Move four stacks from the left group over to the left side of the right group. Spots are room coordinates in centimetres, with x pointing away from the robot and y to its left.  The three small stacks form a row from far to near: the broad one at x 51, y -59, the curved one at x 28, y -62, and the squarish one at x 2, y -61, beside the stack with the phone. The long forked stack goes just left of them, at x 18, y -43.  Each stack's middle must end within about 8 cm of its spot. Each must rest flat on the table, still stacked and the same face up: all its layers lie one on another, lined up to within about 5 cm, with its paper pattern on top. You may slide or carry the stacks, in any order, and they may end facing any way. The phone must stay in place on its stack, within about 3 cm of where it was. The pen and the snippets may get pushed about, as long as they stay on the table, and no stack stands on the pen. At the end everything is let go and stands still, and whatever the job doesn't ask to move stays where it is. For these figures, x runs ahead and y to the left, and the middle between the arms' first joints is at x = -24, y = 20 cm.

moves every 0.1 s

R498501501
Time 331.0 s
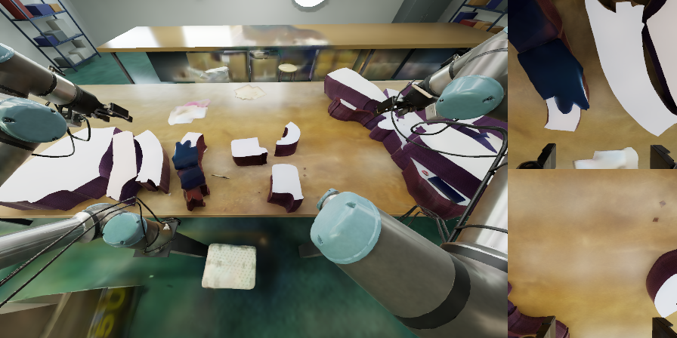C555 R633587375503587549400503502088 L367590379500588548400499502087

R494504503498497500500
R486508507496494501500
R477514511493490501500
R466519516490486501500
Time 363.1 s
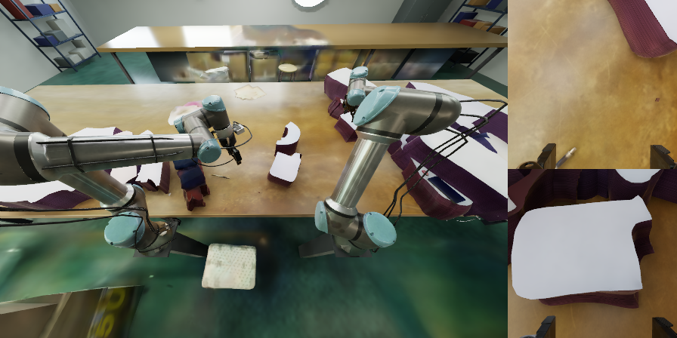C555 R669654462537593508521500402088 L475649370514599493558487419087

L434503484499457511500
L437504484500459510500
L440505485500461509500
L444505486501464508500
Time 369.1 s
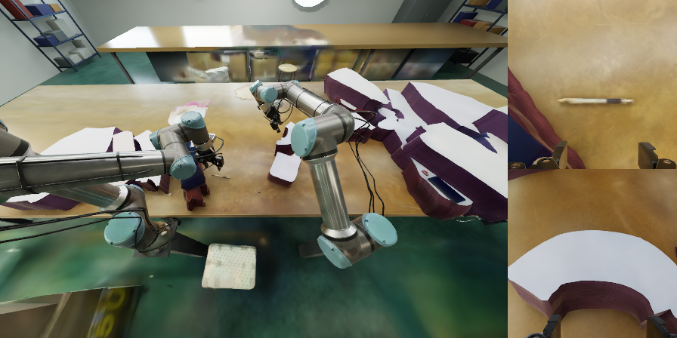C555 R550662447555582485475500403080 L447658364500600500597500475069

R503524500497502488495 L504522502500501500488
R503524500497502488500 L504522502
R503524500498501491500 L503523502
R503524500498501494500 L502524501
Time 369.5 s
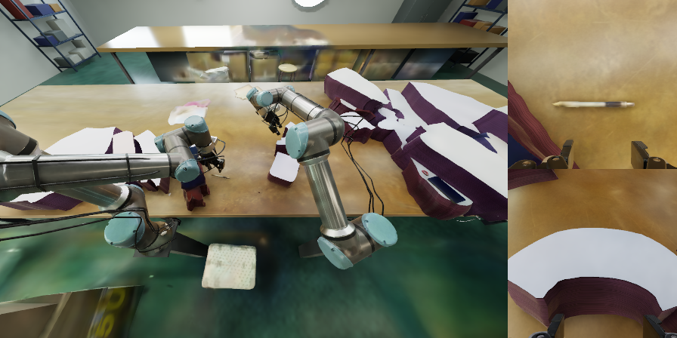C555 R550668447562576482473500404075 L448664365500600500597500475057

R502524499499500497500 L501525500
R502524499 L500526500
R502525499 L500526500
R502525499 L499526500
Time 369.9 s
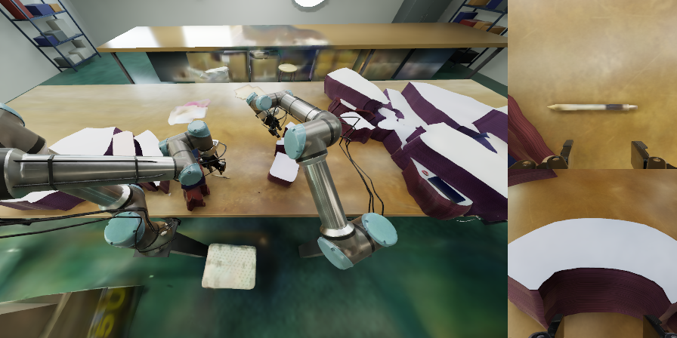C555 R551674447564574482473500404075 L448670365500600500597499475057

R502525499 L499525500
R503523499 L499523500
R502519499 L499519500
R503518499 L499518500
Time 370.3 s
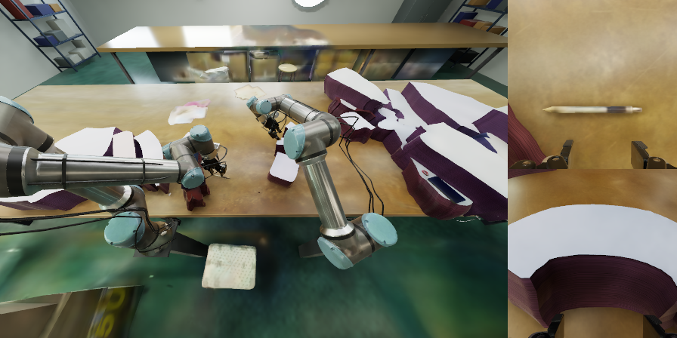C555 R551679447564574482473500404075 L448675365500600500597499475057

R503516500 L499517499
R503516500 L499516499
R502515500 L499515499
R502514499 L499514500
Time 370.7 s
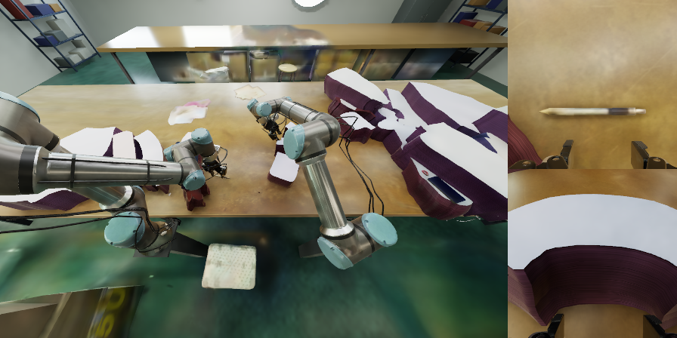C555 R552683447564574482473500404075 L448679365500600500597499475057

R502513499 L500513500
R502512499 L500512500
R502511500 L499511500
R502508500 L499509500
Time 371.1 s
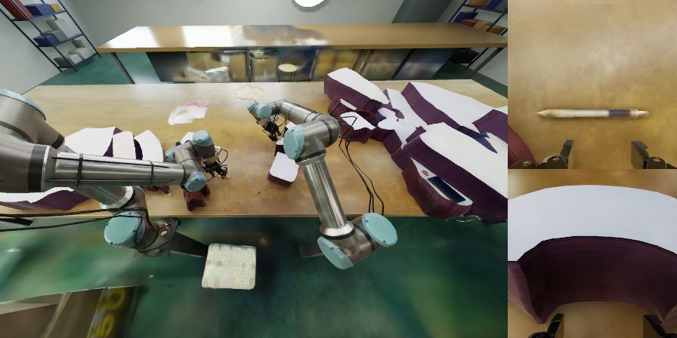C555 R552686447564574482473500404075 L448682365500600500597499475057

R502507500 L499508500
R503506499 L499507500
R503506499 L499507500
R504506499 L499507499
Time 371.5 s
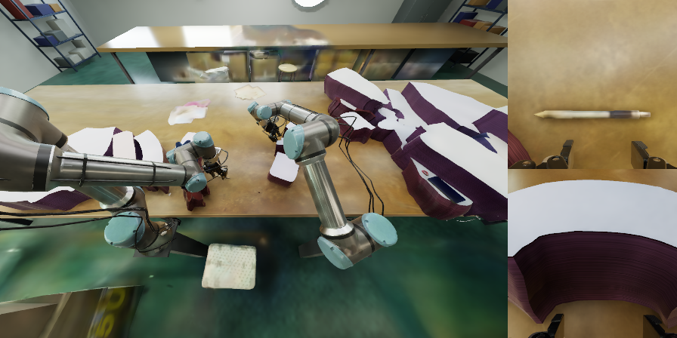C555 R553687447564574482473500404075 L448684365500600500597499475057

R503505499 L499506499
R503504499 L499506499
R503503499 L499505500
R503503500 L499505500
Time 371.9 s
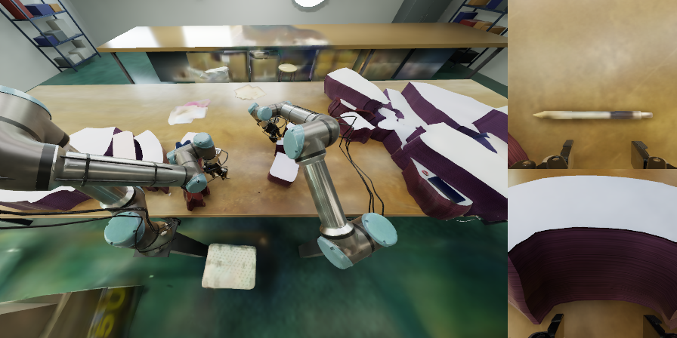C555 R553689446564574482473499404075 L448685365500600500597499475057

R503502500 L500505500
R503502500 L499505500
R502501500 L499505500
L499505500
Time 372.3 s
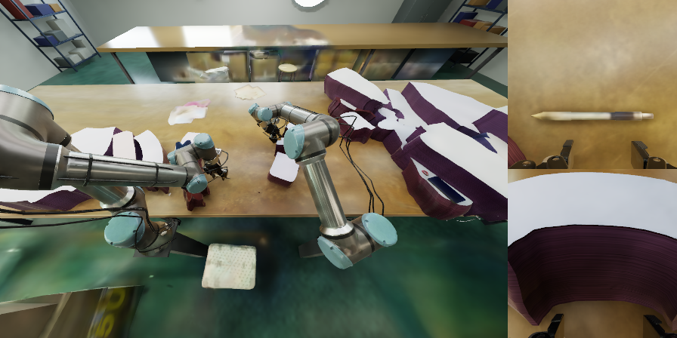C555 R554690446564574481473499404075 L448686365500600500597499475057

R501499500 L499505500
R501499500 L499505500
L499505500
L499504499
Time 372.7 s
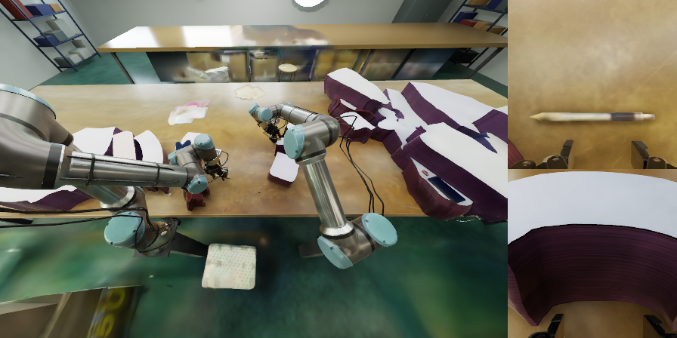C555 R554690446564574481473499404075 L448687365500600500597499475057

L499503499
L499502499
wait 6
R506501499 L500504501
R512501497 L500508501
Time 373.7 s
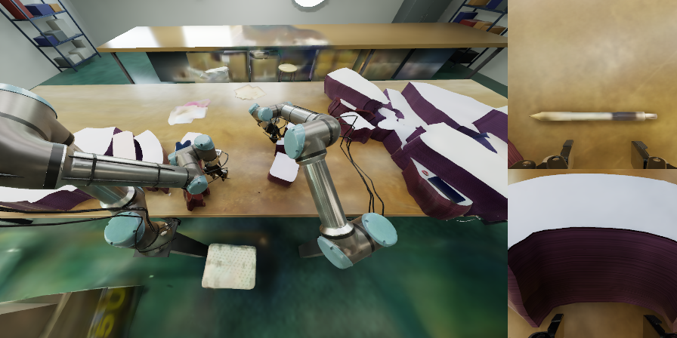C555 R554690446564574482473500404075 L448688365500600500597500474057

R515501496 L500510501
R517500496 L500511502
R516499496 L500511502
R516499496 L501510503
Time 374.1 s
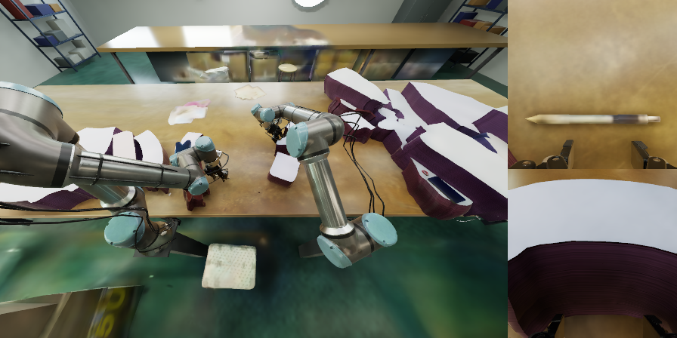C555 R558690445564574482473500404075 L448690365500600500597500474057

R515499496500499500500 L501509503
R516500496500498500500 L501507505
R517500495 L501506505
R519500495500497500500 L501504508
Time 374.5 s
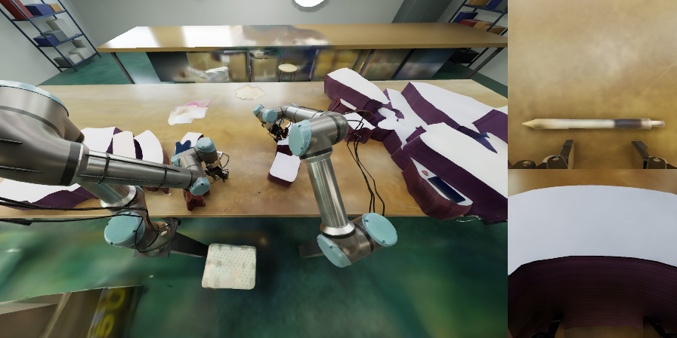C555 R561690444565574482474499403075 L448692365500600500597500474057

R521500495500497500500 L503502510
R523500495500496500500 L503501512
R524500495500496500500 L503500513
R524500494500496500500 L503500513
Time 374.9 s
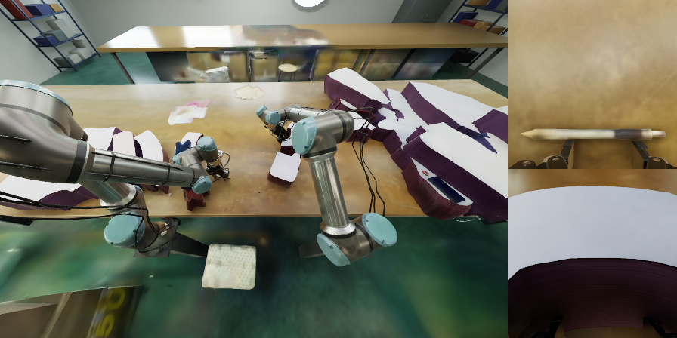C555 R567690443565574484477499403075 L449693368500600500597500474057

R524500494500497500500 L503499514
R524500495 L504499516
R525500495 L504499517
R525500495 L505499519
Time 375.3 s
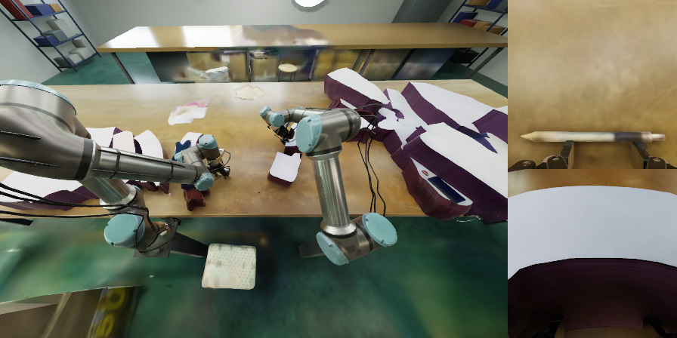C555 R573690442565574486479499402075 L450693372500600500597500474057

R525500495 L505500521
R525500494 L505500523
R525500494 L506500524
R524500494 L506499525
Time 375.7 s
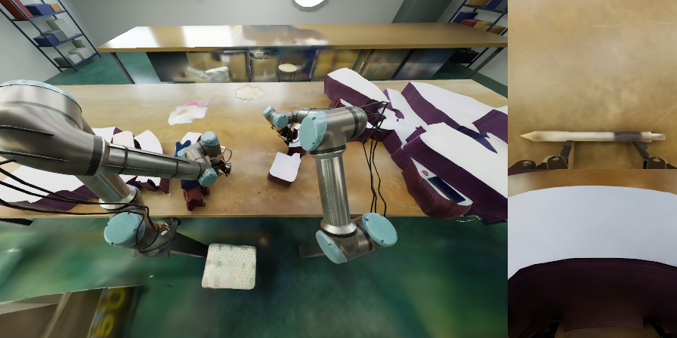C555 R579690440565574486479499402075 L451693377500600500597500474057

R524499494 L506499525
R524499494 L506499525
R524500494 L505499525
R525500494 L505500525
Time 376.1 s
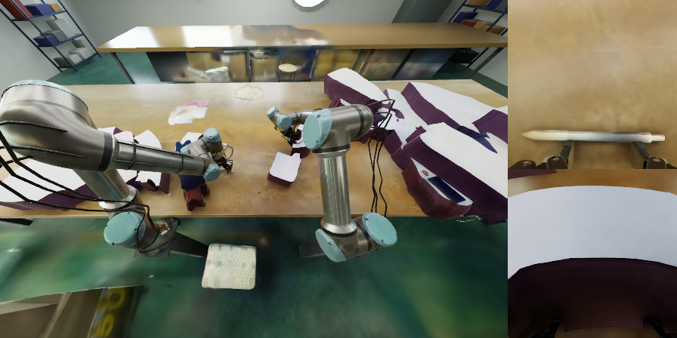C555 R584690439565574486479499402075 L453693382500600500597500474057

R525500493500499500500 L505500525
R524500493 L506500525
R524500492 L506499525
R524500492500499500500 L506499525
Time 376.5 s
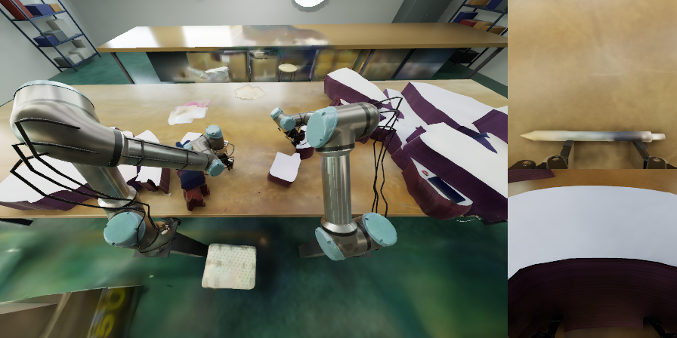C555 R590690437565574486480499402075 L454693388500600500597500474057

R524500492 L506499525
R524500492500499500500 L506499525
R524500492 L506500524
R524500492500498500500 L505500524
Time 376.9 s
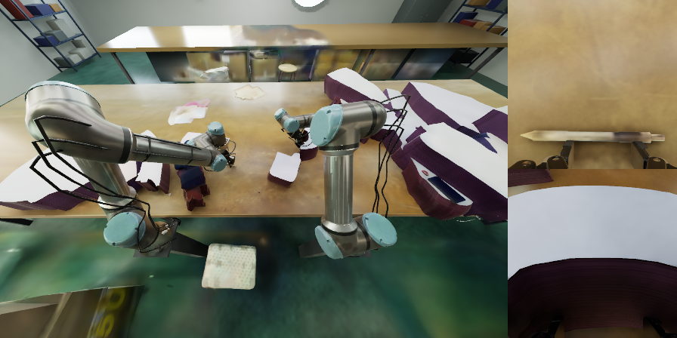C555 R596690435565574487481499402075 L456693394500600500597500474057

R524500492 L505500524
R524500492 L505500525
R524500491500498499500 L505499525
R524500491 L506499525
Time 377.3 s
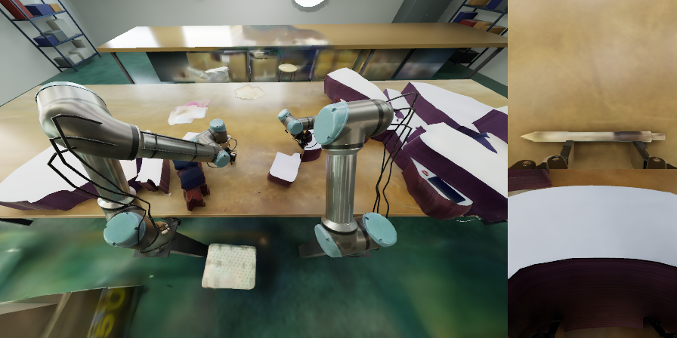C555 R601690433566574488482499402075 L457693399500600500597500474057

R524500491500498500500 L506499525
R524500491500498500500 L506499525
R523500491 L506500525
R523500491500497500500 L505500525
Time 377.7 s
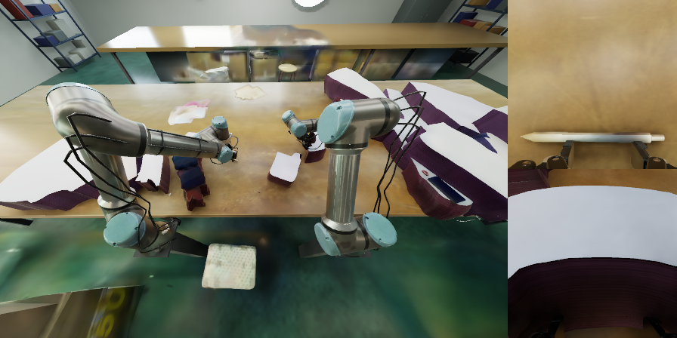C555 R607690431566574489484499401075 L459693406500600500597500474057

R523500491 L505500525
R524500492 L505499525
R524500492500497500500 L505499525
R524500492 L506499525
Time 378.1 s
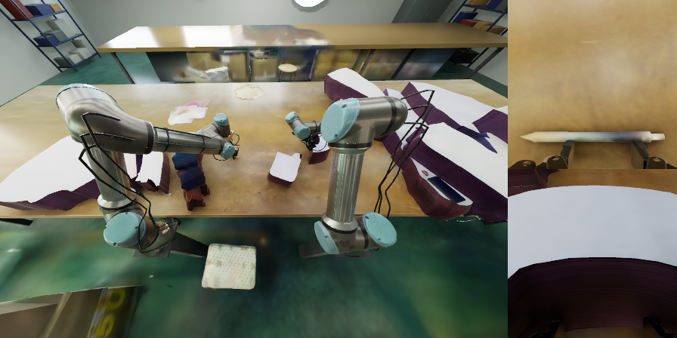C555 R613690429566574490486499401075 L460693411500600500597500474057

R524500491 L506499525
R524500491500497500500 L506500525
R524500491 L505500524
R524500492 L505500524
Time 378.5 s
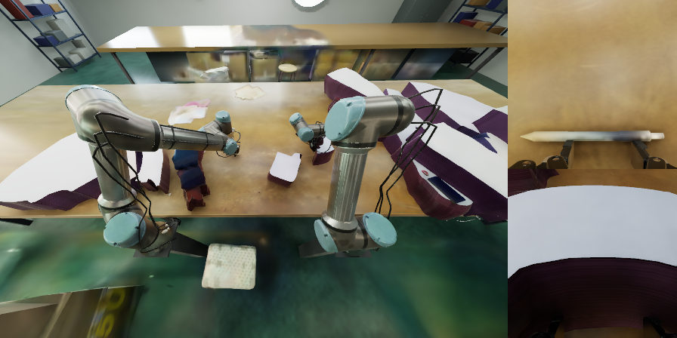C555 R618690427566574492488499401075 L462693417500600500597500474057

R524500492500498500500 L505500524
R524500492500498500500 L505499525
R524500492 L505499525
R524500492500497500500 L505499525
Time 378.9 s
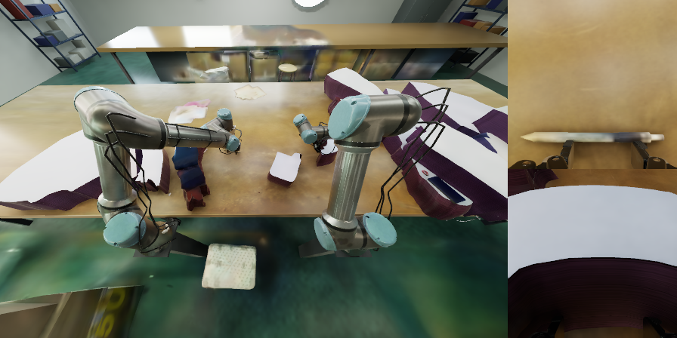C555 R624690425567574493490499401075 L464693423500600500597500474057

R524500492 L505500525
R524500492 L506500525
R524500492500498500500 L506500525
R524500492 L505500525
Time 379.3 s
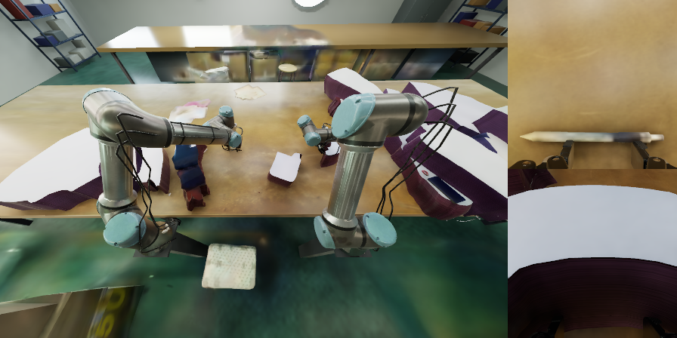C555 R630690423567574494492499400075 L465693429500600500597500474057

R524500492500498500500 L505499525
R524500493 L505499525
R524500493500498500500 L505499525
R524500493 L505500525
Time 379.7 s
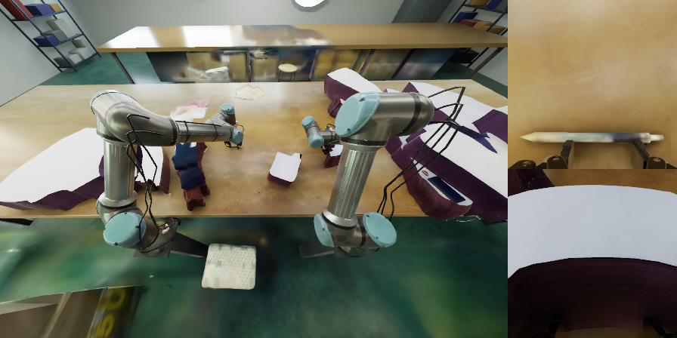C555 R635690421567574495493499400075 L467693434500600500597500474057

R524500493500498500500 L505500525
R524500493 L505500525
R524500493500498500500 L505500524
R524500493 L505499524
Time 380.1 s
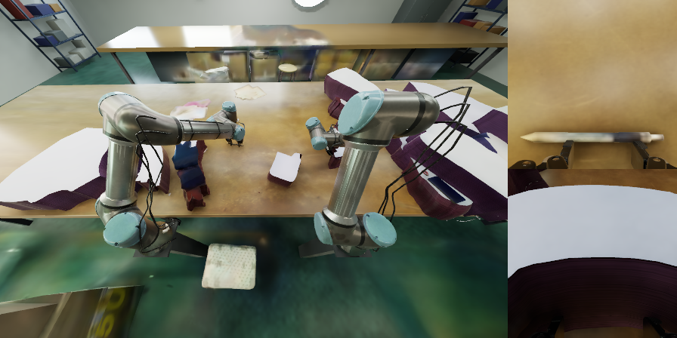C555 R641690420567574496495499400075 L468693440500600500597500474057

R524500493 L505499524
R524500494500498500500 L505499525
R524500494 L505500525
R524500494 L505500525
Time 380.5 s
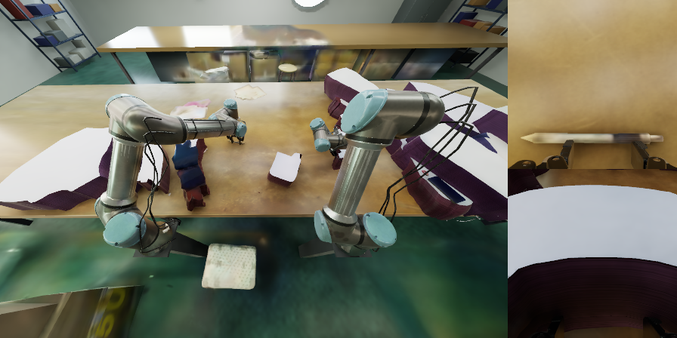C555 R646690418567574497496499400075 L470692445500600500597500474057

R524500494 L505500525
R524500494 L505500525
R524500494500499500500 L505500525
R524500494 L505500524
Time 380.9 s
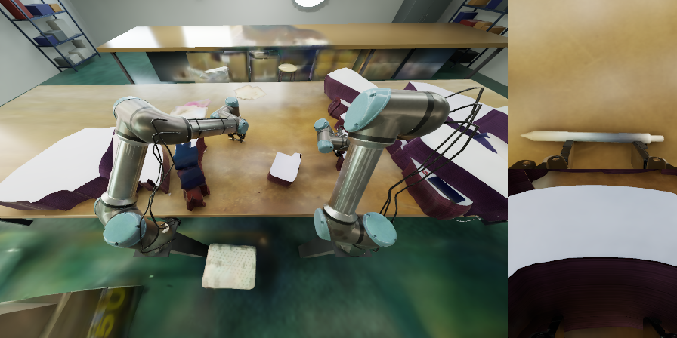C555 R653690417567574497497499400075 L471693452500600500597500474057

R524500494 L505500524
R524500495 L505500524
R525500495501499500500 L505499524
R525500495 L505499524
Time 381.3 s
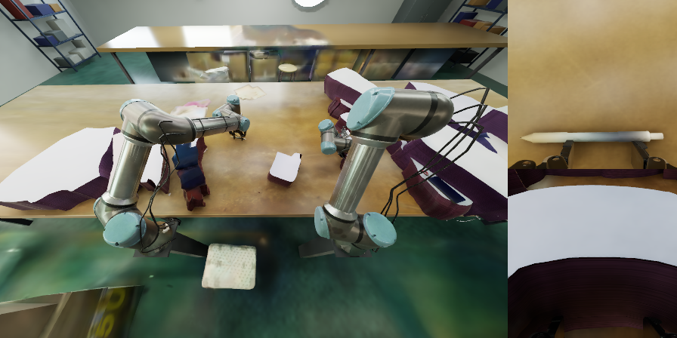C555 R658690415567574498497499400075 L473693457500600500597500474057

R525500495 L505499524
R524500495 L505500524
R524500495 L505500524
R524501495 L504500522
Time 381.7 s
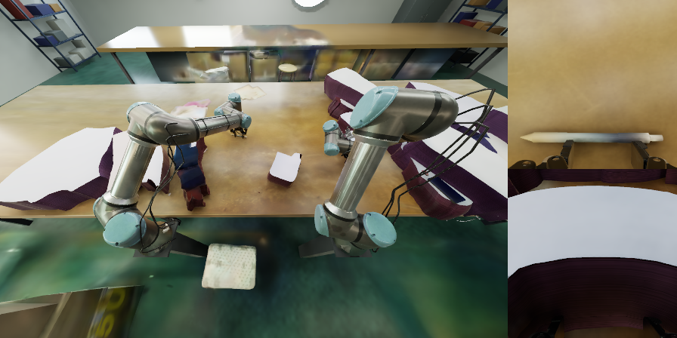C555 R664689414567574499498500400075 L474693462500600500597500474057

R524501495500499500500 L503500520
R524501495 L503500518
R524502495 L503500517
R524502495 L502500515
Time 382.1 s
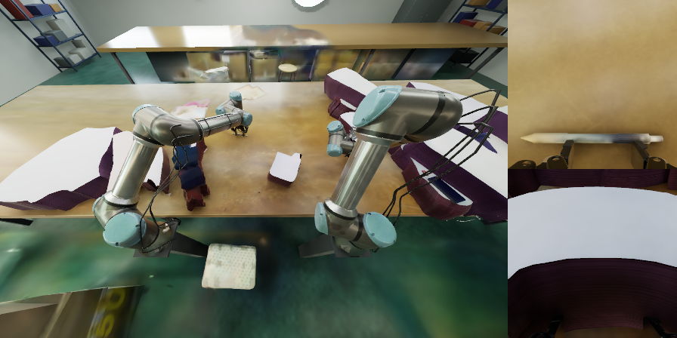C555 R670689413567574499499500400075 L475693467500600500597500474057

R524502495 L502500513
R524502495 L501500511
R524502495 L501500510
R524502495 L500498505
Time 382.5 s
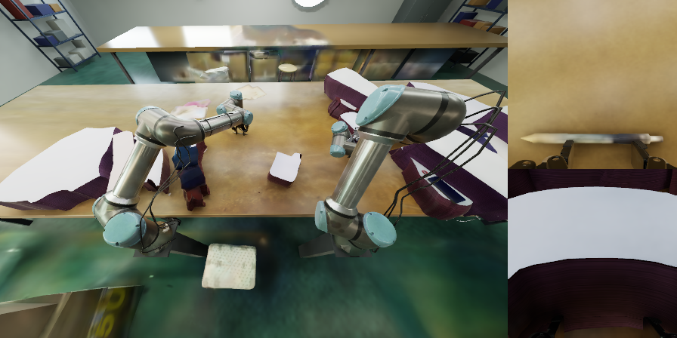C555 R676689412567574500499500400075 L476692470500600500597500474057

R524502495 L499496501
R524502495 L497493496
R524502495 L496490492
R524502495 L496487489
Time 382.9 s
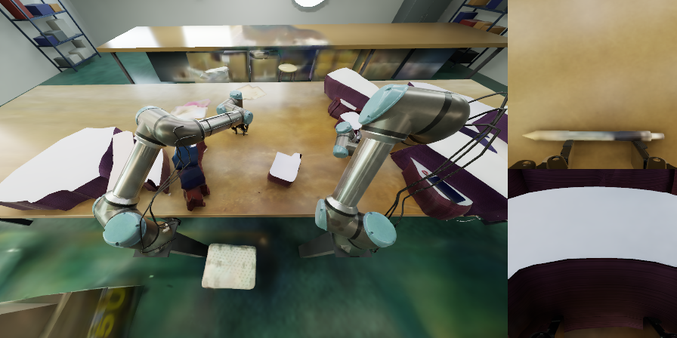C555 R681689411567574500499500400075 L476692470500600499597500474057

R524502495 L496483489500502500507
R525502495 L496482489501504500507
R525502495 L495480490501505500507
R525502495 L495479491501506500507
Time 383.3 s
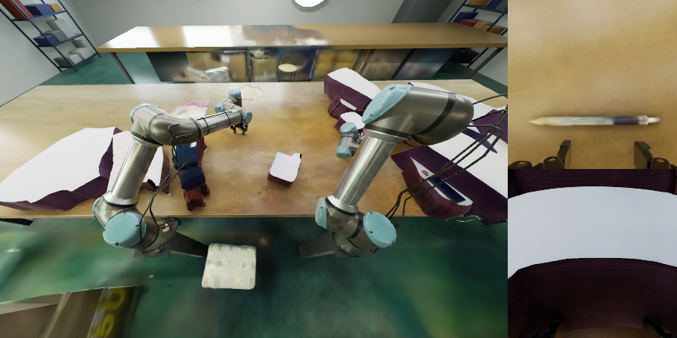C555 R688689410567574500499500400075 L474689467500600499596500472063

R525502495 L494479491500506500500
R524502495 L494479491500506500500
R524502495 L494479491500506500500
R524502496 L494479491500506500500
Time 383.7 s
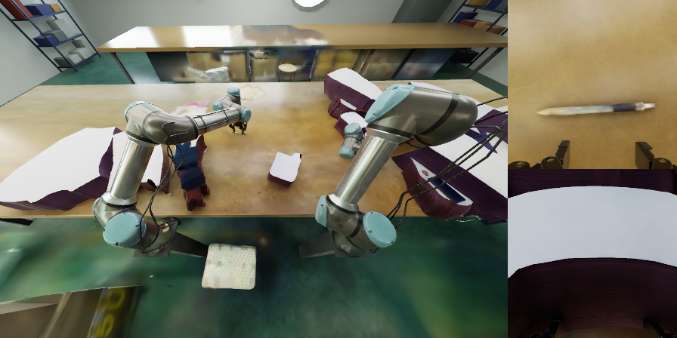C555 R693689408567574500499500400075 L473685465500600500595500468064

R522501497 L495479491500506500500
R519501498 L495479491500506500500
R514501499 L494479491500506500500
R510501499 L494479491500506500500
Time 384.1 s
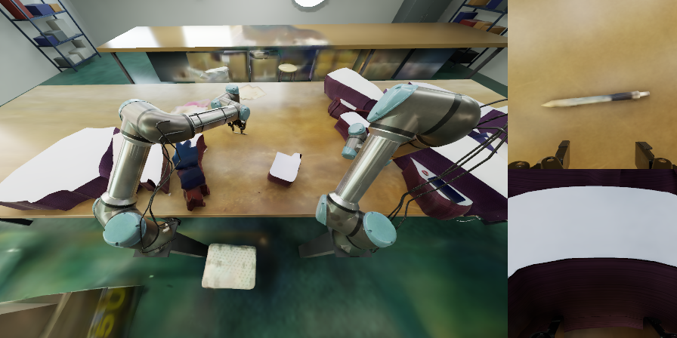C555 R698689408567574499499500400075 L472680463500600499593500463064

R501500500 L494479491500506500506
R492498500 L494479491500506500506
R485496500 L494480492500506500506
R483492500500500501500 L494480492500506500508
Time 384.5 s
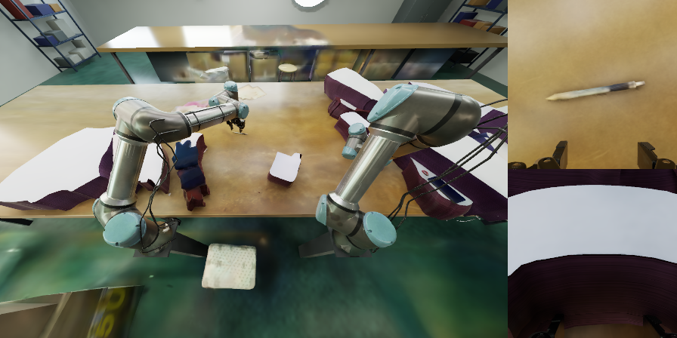C555 R698689408567574499499500400075 L470676461500600499591500459068

R484488500500500502500 L494480492501506500500
R487484500500500504505 L494479491501506500510
R490481500500499505505 L494479491501506500510
R492479500500499506505 L494479491500506500508
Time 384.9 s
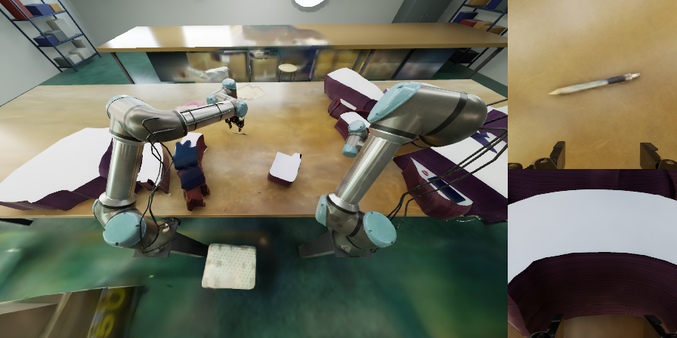C555 R695686408566576499499500400075 L469672459499600500589500455072

R493477500500500506505 L494479491500506500507
R495477499500500506500 L494480491500506500500
R495476500500500506500 L494480491500506499500
R495476500500500506500 L494480491500507499500
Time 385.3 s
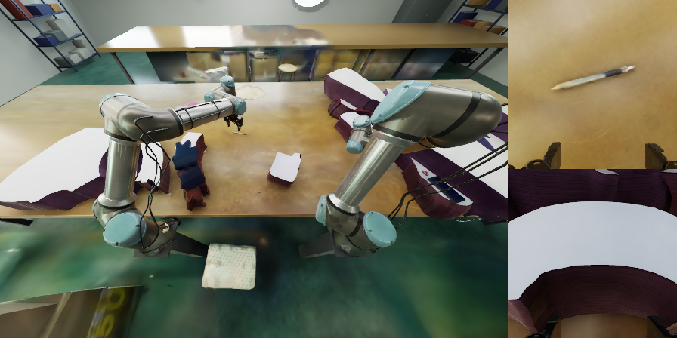C555 R693680407561579500499500400080 L467667456499600500586500450080

R495476500500500506500 L495480491500507499500
R495476500500500506505 L494480491500506500507
R495475500500500506505 L494480491500506500507
R495475500500500506505 L494479491500506500507
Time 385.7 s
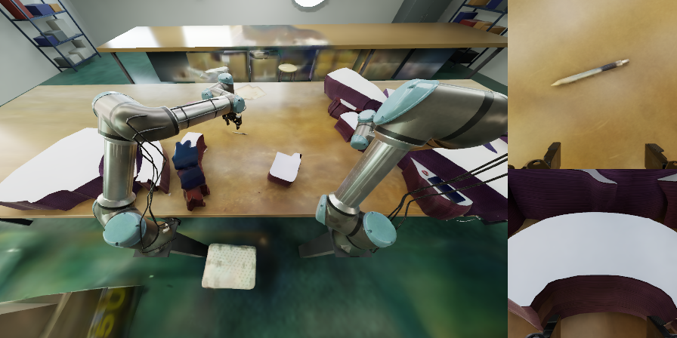C555 R692674407557582500499500400081 L466663454500600500584500445082

R496475500500500507505 L494479491500506500507
R496475500500500507500 L494479491500506500500
R496476500500500507500 L494480491500506500500
R495476500500500506500 L494480491500506500500
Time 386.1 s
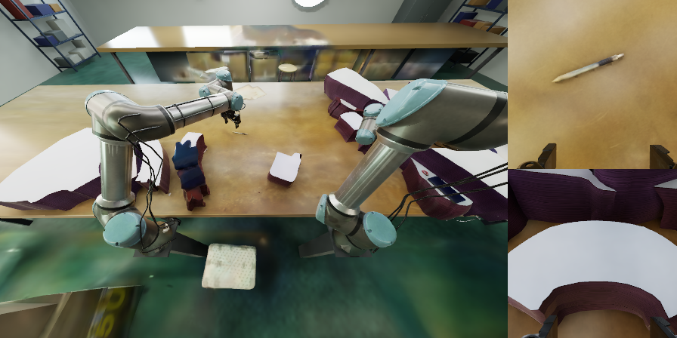C555 R691669407553585500499500400085 L465659452500600499581500442087

R495476500500500506500 L494480491500506500500
R495478501500500506500 L495484493500505500500
R496480501500500505500 L496487494500504500500
R497483501500500505500 L497490496500503500500
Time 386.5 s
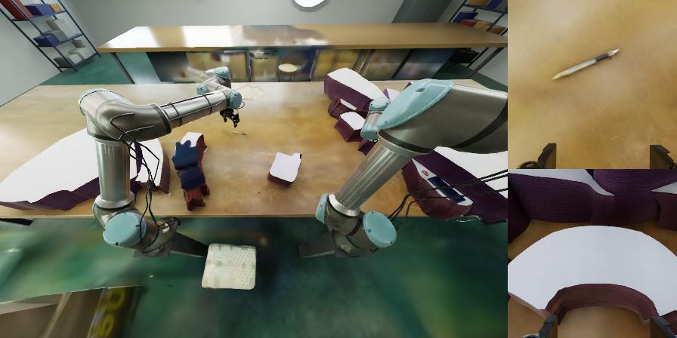C555 R690663407548587499500500400085 L464655451500600499578500438087

R497485500500500504500 L498492497
R497487500500500503500 L498493498
R497488500500500503500 L499494498
R498489500 L499495498
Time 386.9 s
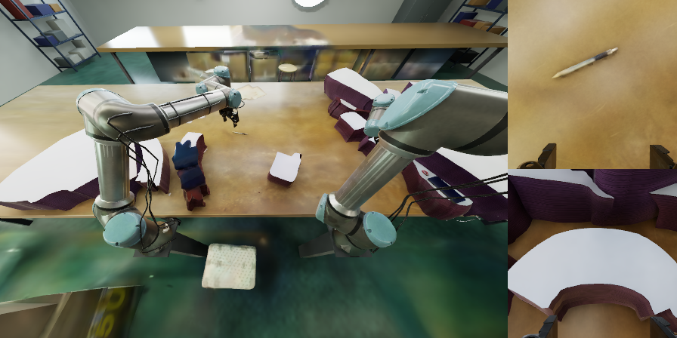C555 R689660407546589499500500400085 L463654450500600499578500437087

R498490500 L499495499501501500500
R499491500500500502500 L499496499
R499492501 L499496499
R499493501500500502500 L500496500
